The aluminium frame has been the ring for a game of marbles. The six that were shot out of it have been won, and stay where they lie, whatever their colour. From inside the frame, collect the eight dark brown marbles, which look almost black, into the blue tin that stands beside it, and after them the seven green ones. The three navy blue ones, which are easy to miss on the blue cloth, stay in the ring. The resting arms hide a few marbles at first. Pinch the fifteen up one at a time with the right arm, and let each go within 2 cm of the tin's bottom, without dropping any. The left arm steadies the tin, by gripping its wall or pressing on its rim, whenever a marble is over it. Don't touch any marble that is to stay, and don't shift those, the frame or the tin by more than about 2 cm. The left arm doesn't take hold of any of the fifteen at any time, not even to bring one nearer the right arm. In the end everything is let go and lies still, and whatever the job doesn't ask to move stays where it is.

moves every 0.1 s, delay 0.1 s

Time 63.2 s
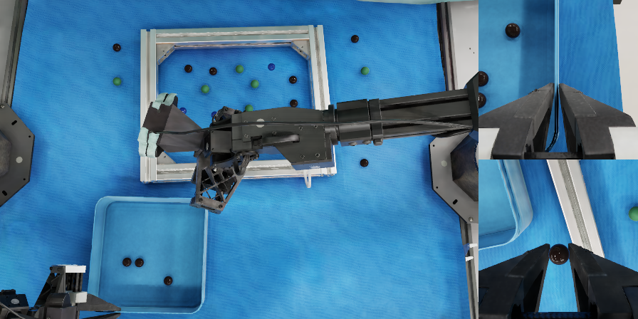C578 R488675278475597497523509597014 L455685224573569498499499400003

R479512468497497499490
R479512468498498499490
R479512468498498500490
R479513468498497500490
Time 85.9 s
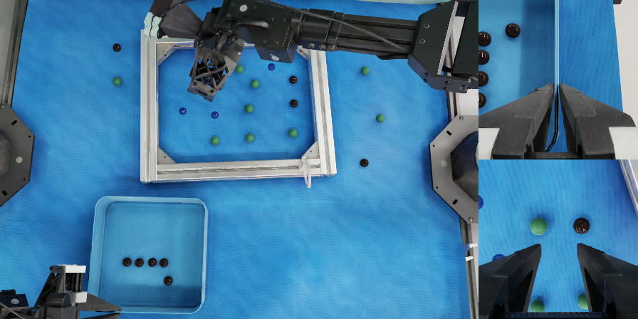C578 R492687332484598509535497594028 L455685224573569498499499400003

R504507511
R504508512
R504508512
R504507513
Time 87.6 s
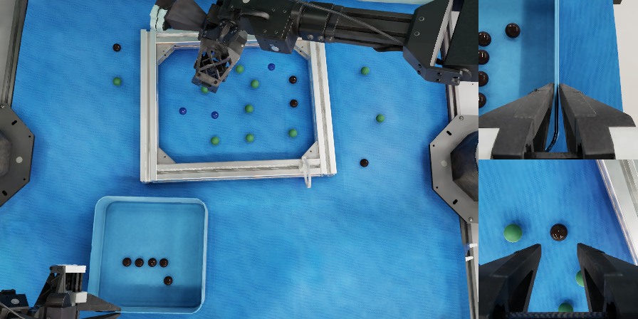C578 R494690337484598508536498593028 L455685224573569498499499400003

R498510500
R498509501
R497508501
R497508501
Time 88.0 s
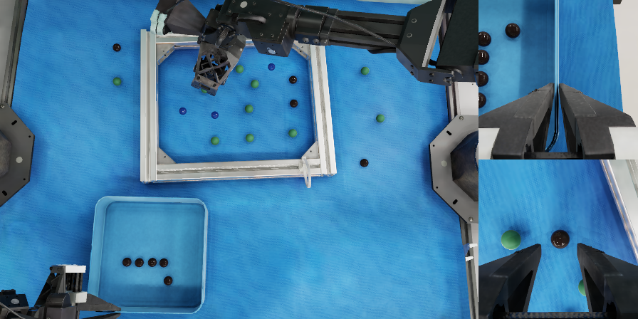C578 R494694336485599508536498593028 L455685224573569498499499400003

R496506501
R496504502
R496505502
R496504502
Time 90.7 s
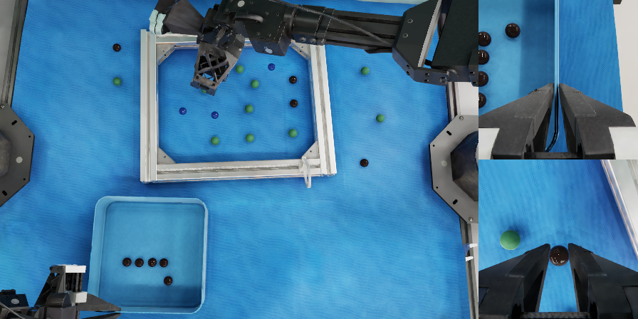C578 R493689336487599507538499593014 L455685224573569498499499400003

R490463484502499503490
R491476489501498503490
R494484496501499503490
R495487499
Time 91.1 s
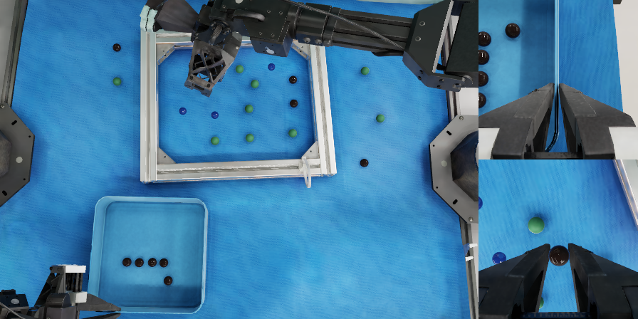C578 R492684332487599507537498593014 L455685224573569498499499400003

R496487500
R495487500501500503490
R495490500
R497494500
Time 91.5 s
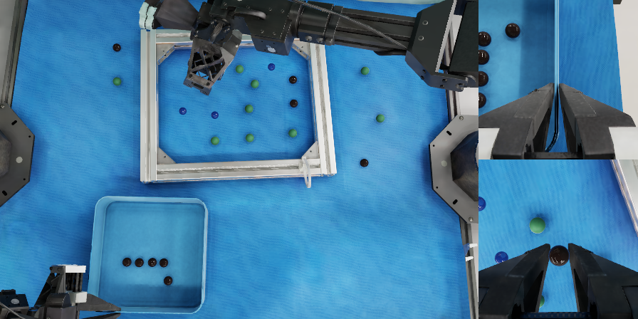C578 R491682333485598508537498593014 L455685224573569498499499400003

R499497499
hold
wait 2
R498498488
R497496476
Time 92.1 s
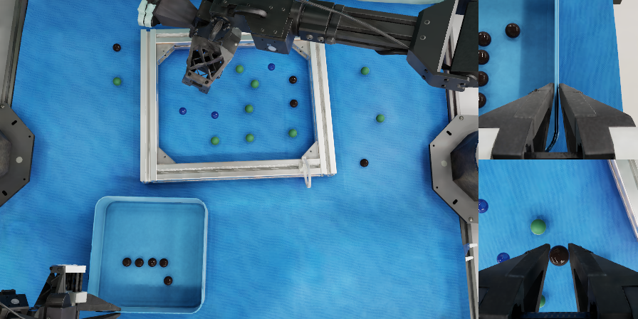C578 R491681332484598508538498593014 L455685224573569498499499400003

R494495464499497500490
R496498458497495499490
R498501458496494498490
R499501460496495498490
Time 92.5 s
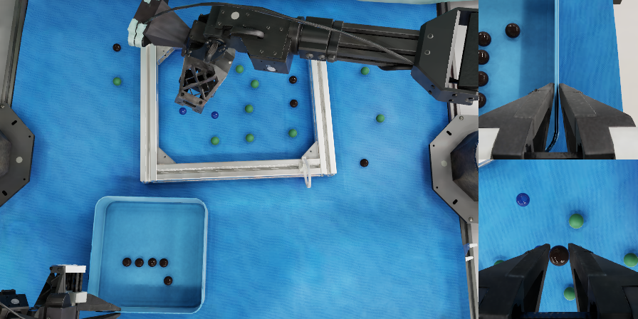C578 R487678320482598506533500594014 L455685224573569498499499400003

R499502460495495498490
R499502459495494499490
R498502459495493499490
R498502458494492499490
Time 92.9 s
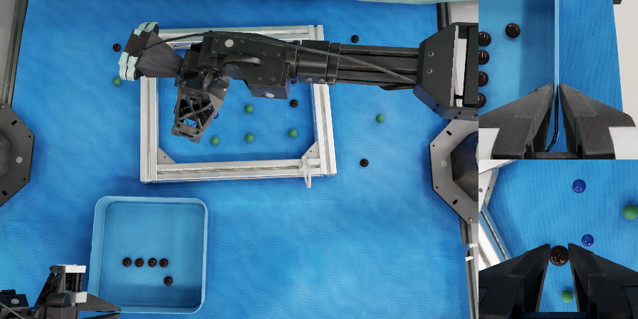C578 R485677304482598499526506596014 L455685224573569498499499400003

R498504459494492499490
R496503460495492499490
R495503459495492499490
R494504459494491499490
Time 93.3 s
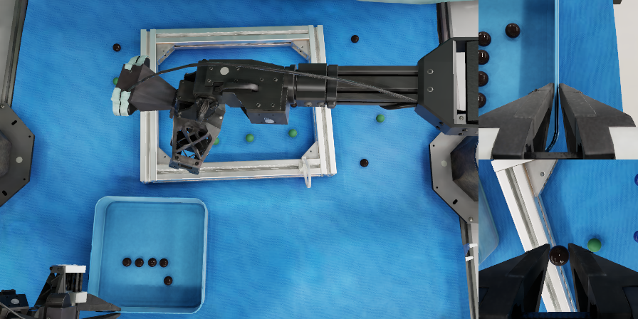C578 R483674291481598491518512598014 L455685224573569498499499400003

R495509459494491499490
R496513460494492498490
R495515460495493498490
R495516459495493497490
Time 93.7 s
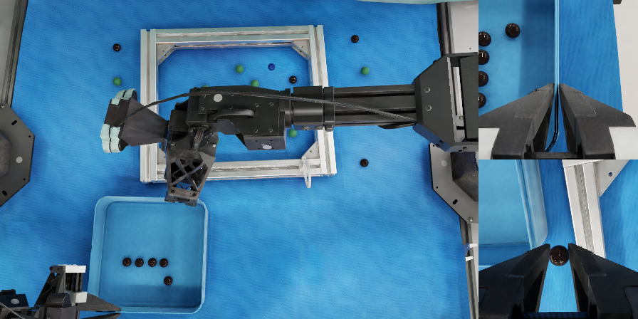C578 R481674279481597484510518598014 L455685224573569498499499400003

R496517459496493497490
R496517459496493497490
R495518459496495498490
R495520459497496498490
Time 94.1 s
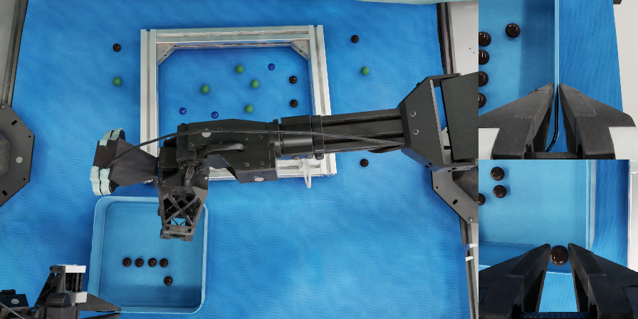C578 R478676263483596478502523597014 L455685224573569498499499400003

R496524461498497498490
R496525461
R496531466
R497533472
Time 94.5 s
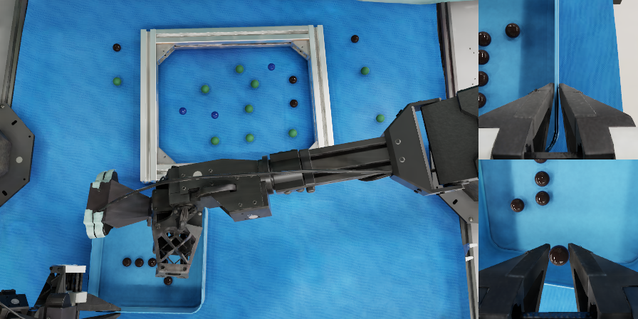C578 R476681250483596476500524597014 L455685224573569498499499400003

R498530481
R498529490
R499529494
R500528496
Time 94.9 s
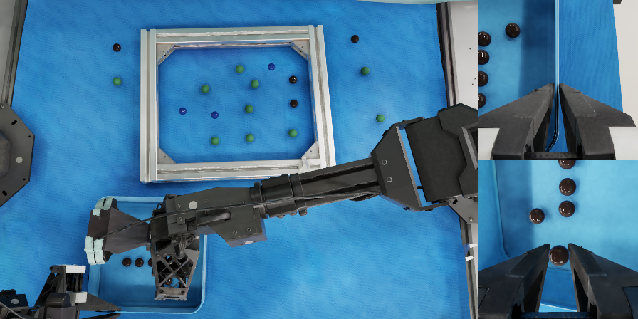C578 R475686246483596476500524597014 L455685224573569498499499400003

R501526496
R502524496
R503525498500500497490
R504524498500500497490
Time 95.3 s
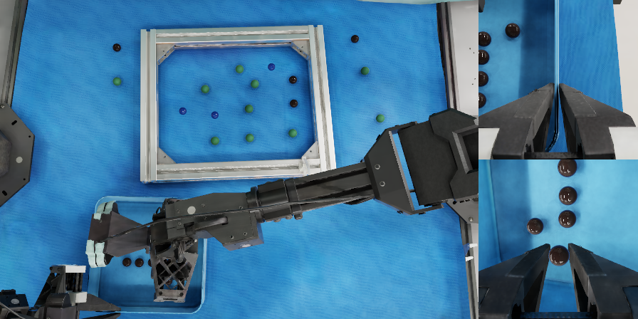C578 R474690245482596476500524597014 L455685224573569498499499400003

R504524499501500497490
R505525499501500497490
R506524499500500496490
R506521500500500496490
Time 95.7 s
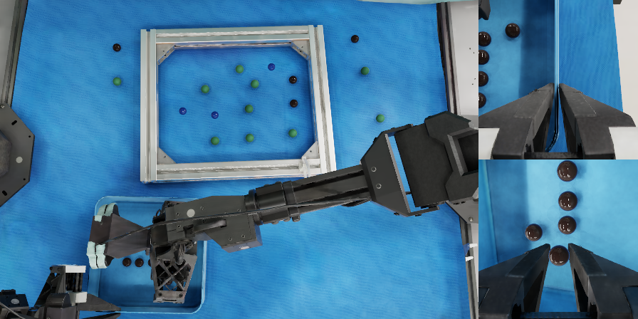C578 R474692245482595476500524597014 L455685224573569498499499400003

R507519501500500496490
R506518501501500496490
R506518501501500496490
R506517501501499497490
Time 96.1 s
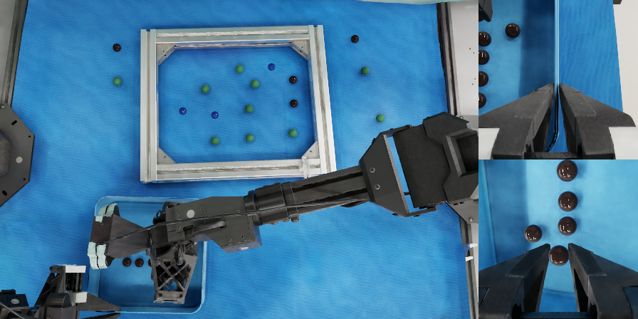C578 R474693245483596477501524597014 L455685224573569498499499400003

R505513501
R503508500
R502505500
R501503500
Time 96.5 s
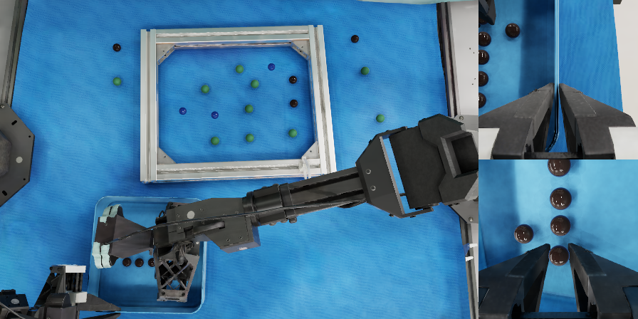C578 R475696245485596477501523597014 L455685224573569498499499400003

hold
hold
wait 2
R500499499500500500514
R500500500500500499509
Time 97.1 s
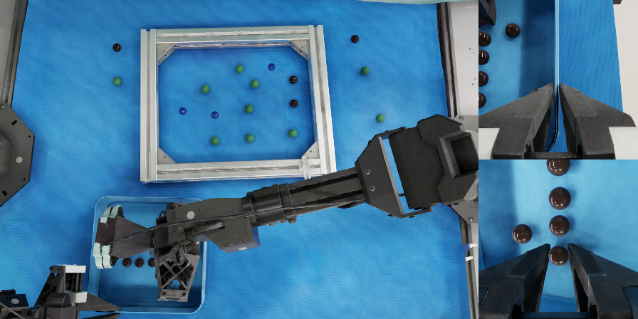C578 R476697245485596477501523597019 L455685224573569498499499400003

R501501500500500499505
R500499499
R498497500
R498497500
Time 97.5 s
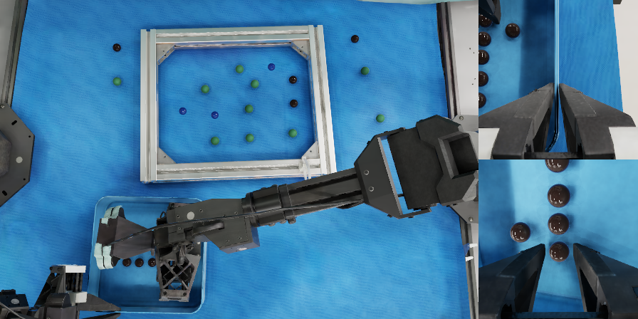C578 R476697245486596477501523597022 L455685224573569498499499400003

R498485501
R499474502
R502464506
R504454511
R508452518500502504500
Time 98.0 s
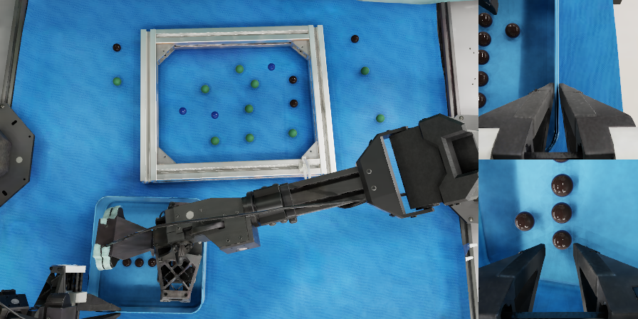C578 R478689245487596477500523597022 L455685224573569498499499400003

R514460527500502503500
R518471534501503502500
R520477537502503501500
R522482538503504501507
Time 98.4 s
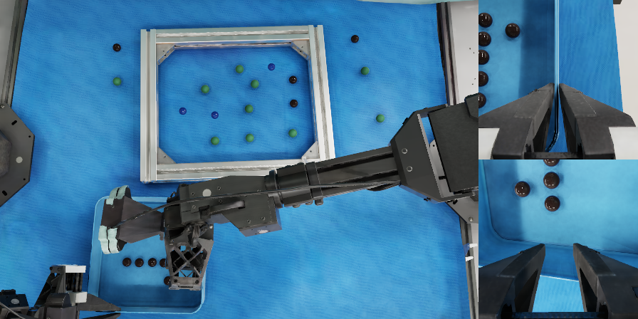C578 R483681253486597478502522597022 L455685224573569498499499400003

R523486537503504501507
R524490537504504501500
R524492537504504501500
R524494538504504501500
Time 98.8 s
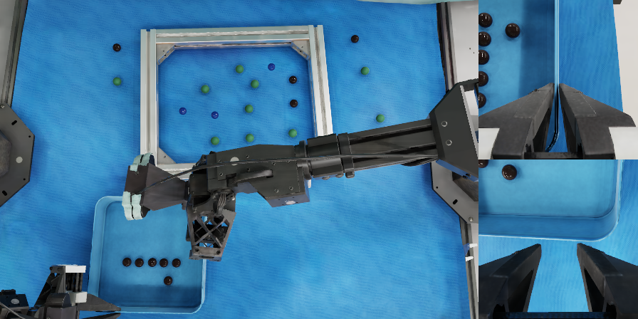C578 R492678266485597483506518598028 L455685224573569498499499400003

R524497537504504501500
R525498537505504501500
R525500537505505501500
R526502537505505501500
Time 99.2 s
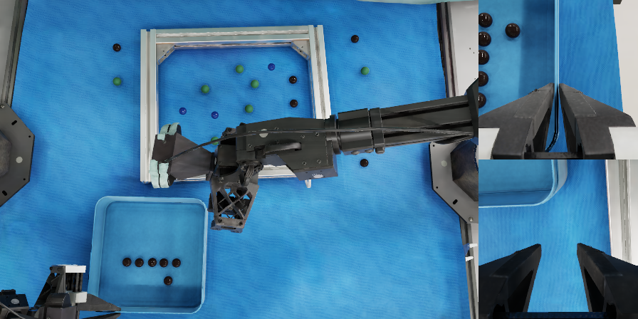C578 R500678275484598488510513599028 L455685224573569498499499400003

R525503537505505500500
R526503537505504500500
R526505537505504500500
R526506536505504500500
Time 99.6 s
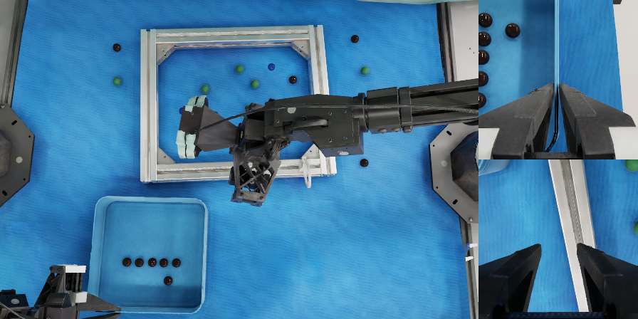C578 R508679287483598494514508599028 L455685224573569498499499400003

R527507536505504500500
R527508535504504500500
R527508536504504500500
R527510536504504499500
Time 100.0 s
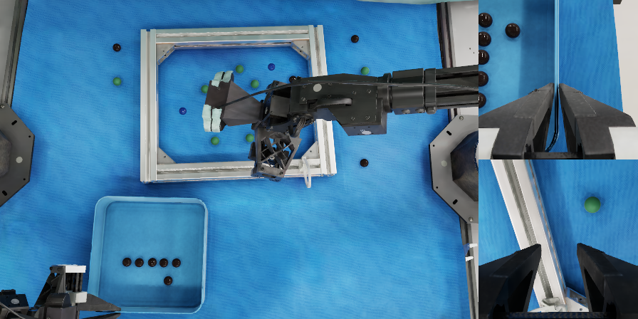C578 R516681298482598500518504598028 L455685224573569498499499400003

R527510535504504499500
R527512534503504499500
R526512532503503499500
R520509523502502499500
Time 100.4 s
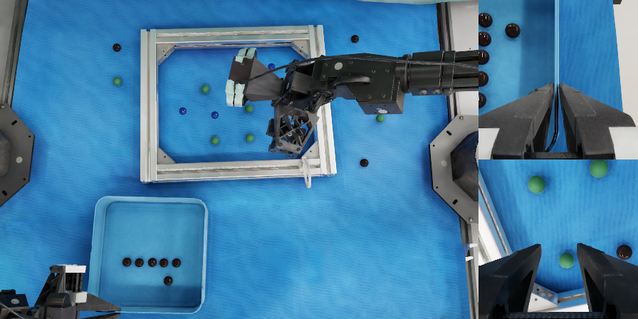C578 R524685309483598504522500598028 L455685224573569498499499400003

R518509519
R517509517
R517509518
R515508516
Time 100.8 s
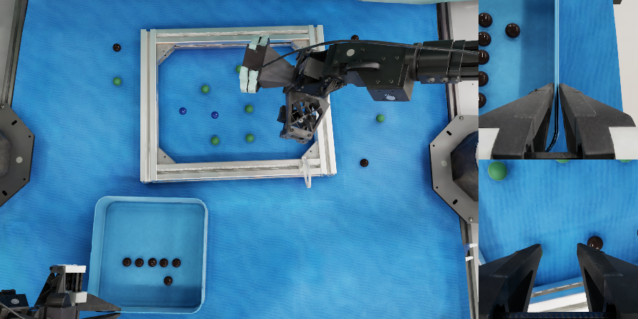C578 R528686315482598505522499598028 L455685224573569498499499400003

R511506510
R511506508
R510506507
R511507508
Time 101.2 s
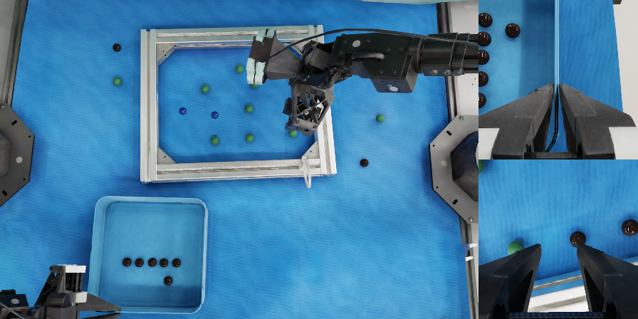C578 R530687317482598505521499598028 L455685224573569498499499400003

R511507509
R511507508
R510506508
R510506505
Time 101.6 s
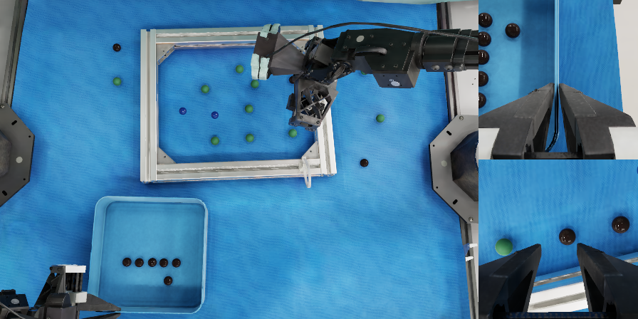C578 R532688319482598505522499598028 L455685224573569498499499400003

R508505503
R506504502
R507504501
R507504502
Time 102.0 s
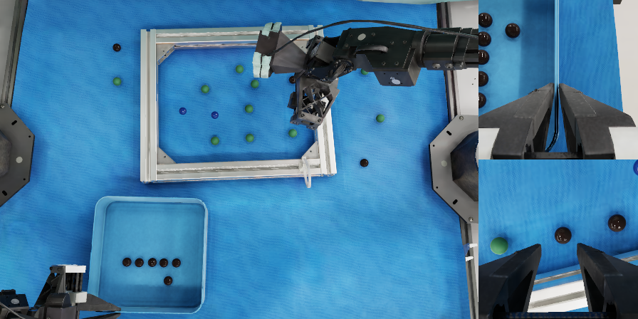C578 R533689320483598505522499598028 L455685224573569498499499400003

R505503502
R502502501
hold
hold
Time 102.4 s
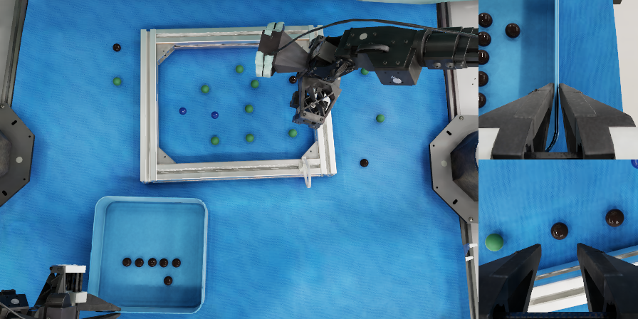C578 R533689320483598505522499597028 L455685224573569498499499400003

hold
R499507500
R498512500
R498513501
R499514500
R499515499
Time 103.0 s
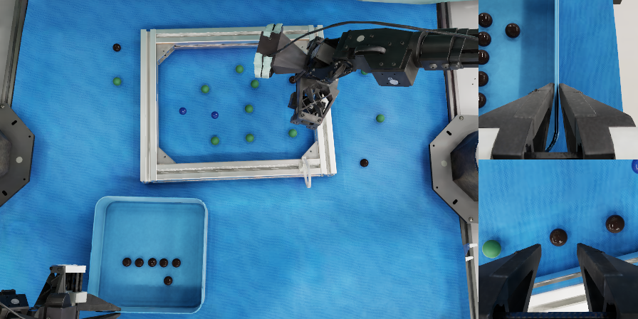C578 R532692320482598506523498597028 L455685224573569498499499400003

R500514499
R500512500
R500513499
R499513499
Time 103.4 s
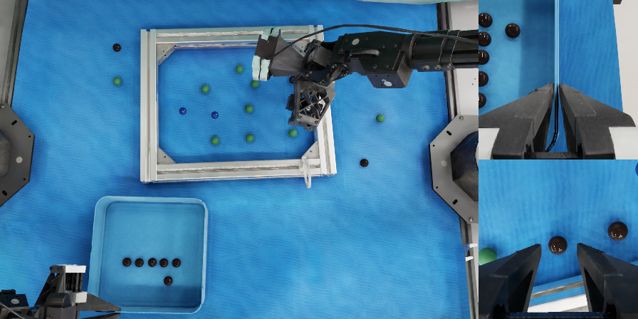C578 R532695321482598506523499597028 L455685224573569498499499400003

R500512500
R500509499
R501506499
R501505498
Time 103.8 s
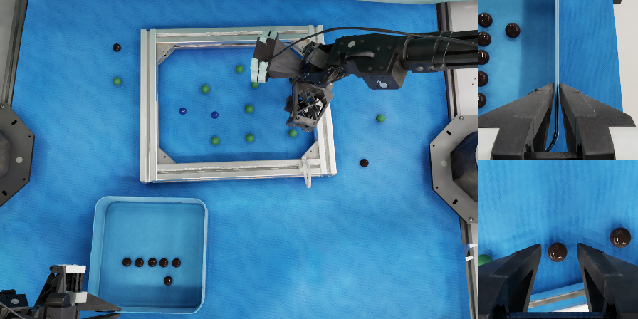C578 R532696321482598506523499597028 L455685224573569498499499400003

R501505498
R501505498
R501504499
R500502499
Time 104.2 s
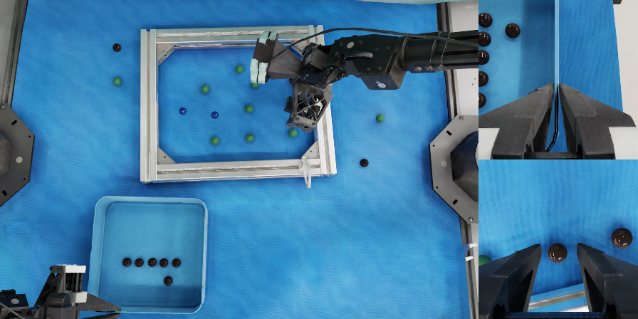C578 R532697321483598505523499597028 L455685224573569498499499400003

hold
hold
hold
hold
R500500500501500500479
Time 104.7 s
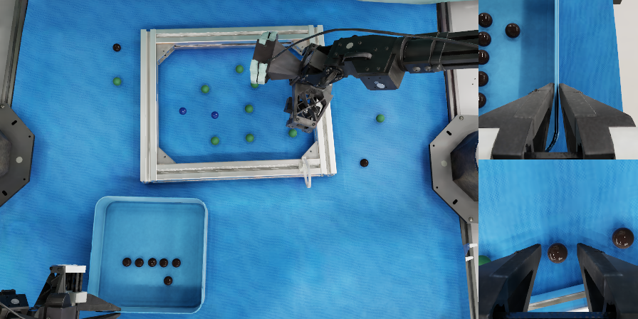C578 R532698321483598505523499597023 L455685224573569498499499400003

R500500500501500500479
R500500500501500500489
R500500499500499500494
R500500499500500500494
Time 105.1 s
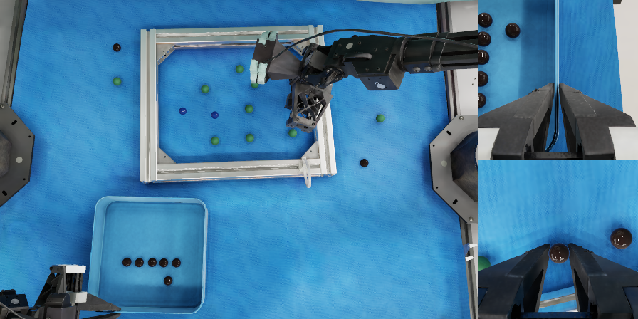C578 R532698321483598506523498597014 L455685224573569498499499400003

R500500499500500500494
R500492499
R500485500
R498473499
R493461498
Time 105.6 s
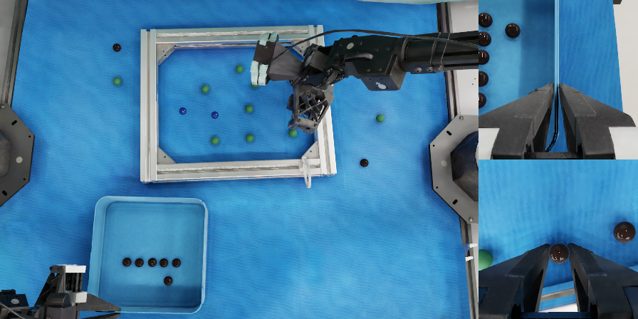C578 R534696320486599505522499597014 L455685224573569498499499400003

R486455494501500503490
R482454490501500503490
R484466493501500503490
R490480498501500503490
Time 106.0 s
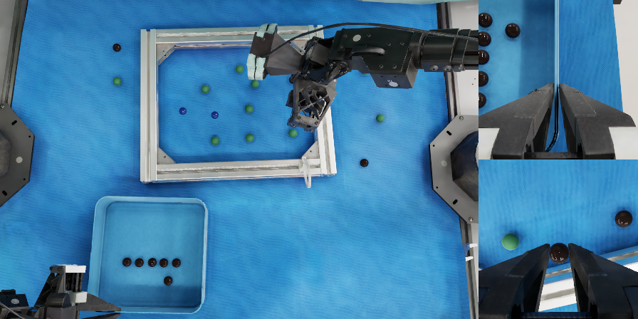C578 R530684316486599504522499598014 L455685224573569498499499400003

R493488503501500503490
R494489504501500503490
R494489504501500503490
R493489504501501503490
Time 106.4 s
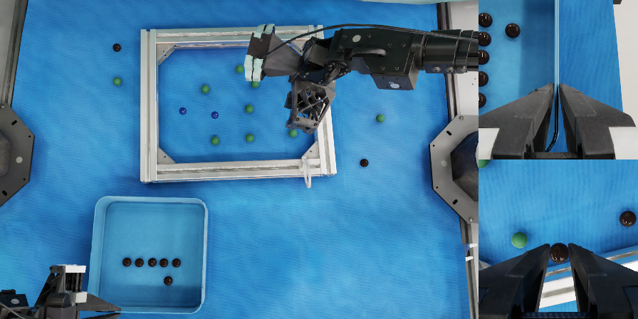C578 R529683316485599505522499598014 L455685224573569498499499400003

R495492503
R497495502
R499498501
hold
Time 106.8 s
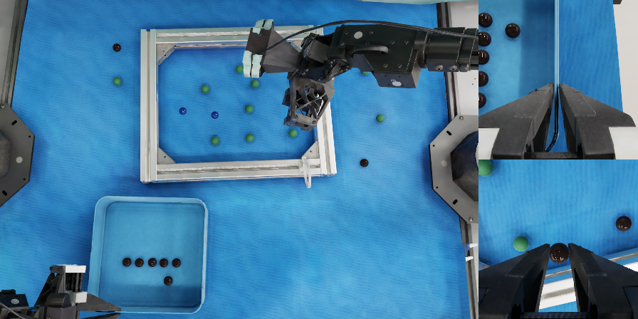C578 R529681317484599505522498598014 L455685224573569498499499400003

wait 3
R492495494
R485491486
R477490477501499501490
R474492471501497501490
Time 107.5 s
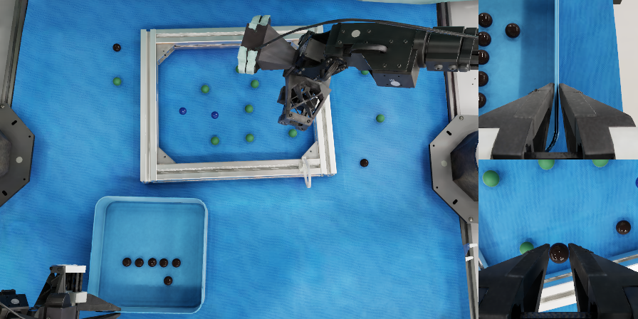C578 R524677314482598506525498597014 L455685224573569498499499400003

R473496469500497501490
R472498470500497501490
R472500470501498502490
R472502471501498502490
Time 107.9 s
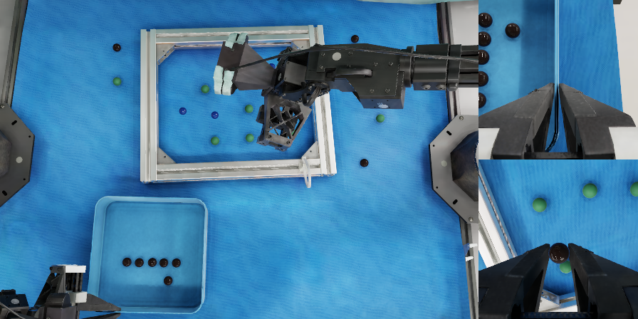C578 R513674304478597507524498597014 L455685224573569498499499400003

R471503470501497502490
R470503470501497503490
R471504470501498503490
R471504469501498504490
